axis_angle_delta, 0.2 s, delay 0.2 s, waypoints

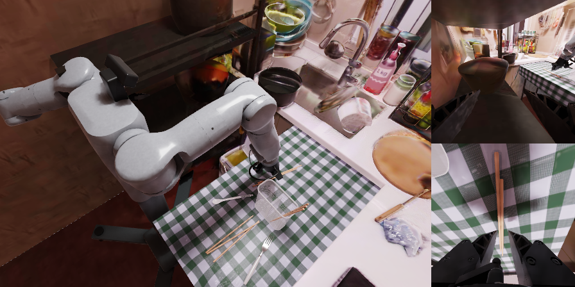R 490 -256 40, 35 -10 -93, 27 96 0, 20. L 250 406 210, 90 -36 -26, -37 -93 0, 82. Camera -65 -520 966, 39 48 -79, 78 -63 0

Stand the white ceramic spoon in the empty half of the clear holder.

right position: -3.2 7.3 6.3; rotation: 0.12 -0.87 0.47 0.9; gripper: 1.9
left gripper: 8.3
